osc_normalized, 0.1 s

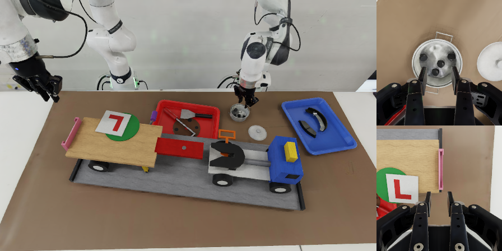R 540 -478 387, 0 -1 -100, -15 -99 1, 28. L 319 252 100, -10 12 -99, 81 59 -1, 38. Camera 1029 -78 907, -58 5 -81, 4 100 3

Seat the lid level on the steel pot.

[0.000, 0.000, 0.000, 0.000, 0.000, 0.000, 0.37, 0.074, 0.050, -0.018, -0.019, -0.017, 0.044, -0.01]
